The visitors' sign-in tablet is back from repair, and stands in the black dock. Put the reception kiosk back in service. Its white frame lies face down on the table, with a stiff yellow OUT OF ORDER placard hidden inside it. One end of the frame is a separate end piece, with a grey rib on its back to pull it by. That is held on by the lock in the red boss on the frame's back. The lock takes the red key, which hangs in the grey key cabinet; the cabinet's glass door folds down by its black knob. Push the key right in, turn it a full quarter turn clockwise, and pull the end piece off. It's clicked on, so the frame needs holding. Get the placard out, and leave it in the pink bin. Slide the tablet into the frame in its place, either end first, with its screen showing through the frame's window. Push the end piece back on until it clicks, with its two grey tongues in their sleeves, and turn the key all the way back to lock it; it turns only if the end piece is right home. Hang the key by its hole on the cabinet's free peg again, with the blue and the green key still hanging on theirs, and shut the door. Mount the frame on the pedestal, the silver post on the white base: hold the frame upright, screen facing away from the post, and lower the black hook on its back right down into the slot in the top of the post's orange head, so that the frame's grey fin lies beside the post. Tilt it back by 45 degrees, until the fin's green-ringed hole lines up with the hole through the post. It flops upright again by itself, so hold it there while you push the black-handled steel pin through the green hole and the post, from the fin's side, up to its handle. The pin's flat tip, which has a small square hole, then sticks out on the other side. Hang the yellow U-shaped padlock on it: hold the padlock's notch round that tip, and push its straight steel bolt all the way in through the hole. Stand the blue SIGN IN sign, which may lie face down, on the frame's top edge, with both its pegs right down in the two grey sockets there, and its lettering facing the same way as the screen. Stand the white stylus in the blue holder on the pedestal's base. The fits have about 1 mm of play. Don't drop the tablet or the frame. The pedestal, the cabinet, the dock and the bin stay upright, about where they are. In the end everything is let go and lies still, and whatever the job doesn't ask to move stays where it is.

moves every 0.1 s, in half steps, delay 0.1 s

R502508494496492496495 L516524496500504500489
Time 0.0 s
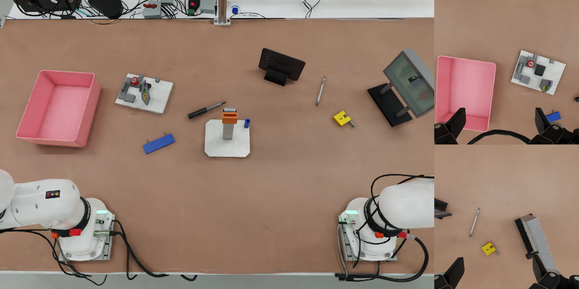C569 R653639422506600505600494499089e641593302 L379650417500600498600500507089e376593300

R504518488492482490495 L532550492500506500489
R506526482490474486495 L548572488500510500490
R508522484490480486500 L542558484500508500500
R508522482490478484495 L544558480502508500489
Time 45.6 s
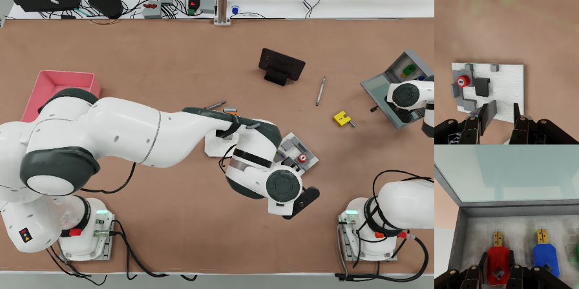C569 R703713385573557537456500590030e644589282 L555719305522594527425534443036e429614298

R468488482
R462484478
R456480472
R440464464498504504490
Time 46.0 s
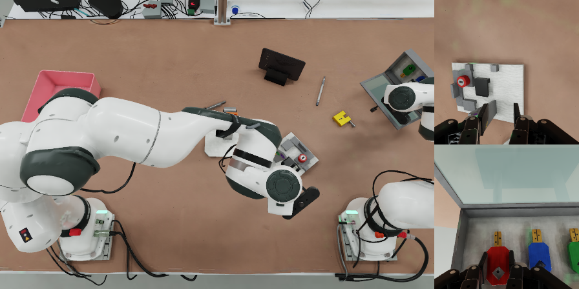C569 R698711383573556538455499589030e643589277 L555719305522594527425534443036e429614298

R428450456496504504490
R418450450496508502490
R412456446496514502490
R426472454496514502490
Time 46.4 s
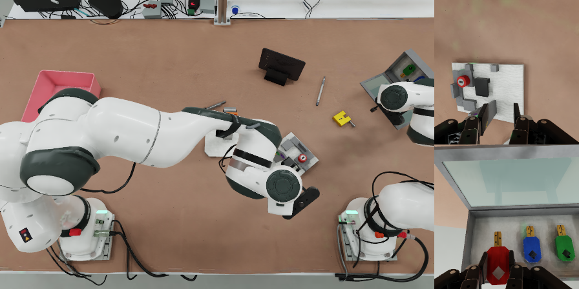C569 R689705379574556536457499590030e642589269 L555719305522594527425534443036e429614298

R424494456496520502490
R424510458496526502490
R416522458494532504490
R406528462496536504490
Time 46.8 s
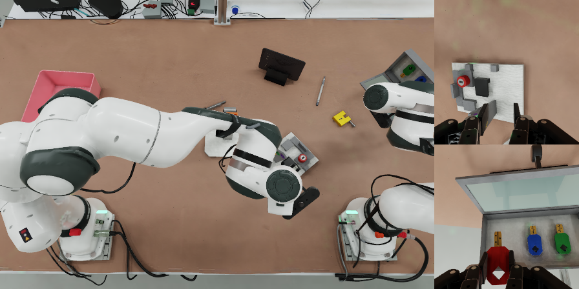C569 R677702370579555527468499595030e640590262 L555719305522594527425534443036e429614298

R402534468496538504490
R400540474494538504490
R398548478492540504490
R394552480492540504490
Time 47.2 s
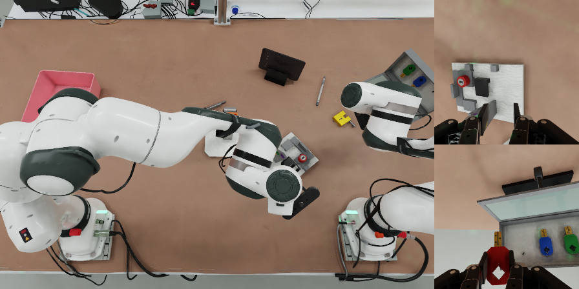C569 R665703362583554515484498599030e638590267 L555719305522594527425534443036e429614298

R392556478490542504490
R390556476490542504490
R388556474490544504490
R386556472490544504490
